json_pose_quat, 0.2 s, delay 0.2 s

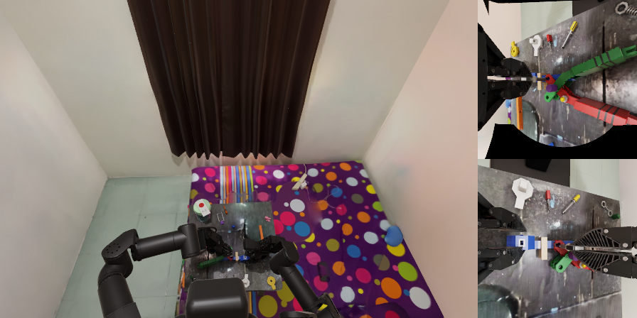R 387 -117 39, -3 49 -87, 100 5 -1, 27. L 391 -27 107, 1 -50 -87, 100 1 0, 7. Camera -40 -46 1335, 65 -2 -76, 0 -100 2
{"right": {"position": [0.387, -0.117, 0.039], "rotation": [0.187, -0.668, -0.700, -0.174], "gripper": 0.027}, "left": {"position": [0.391, -0.027, 0.107], "rotation": [0.185, 0.678, 0.688, -0.181], "gripper": 0.007}}

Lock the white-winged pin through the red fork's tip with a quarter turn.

{"right": {"rotation": [0.186, -0.668, -0.699, -0.174], "gripper": 0.000}, "left": {"position": [0.390, -0.029, 0.105], "rotation": [0.182, 0.673, 0.695, -0.176], "gripper": 0.000}}
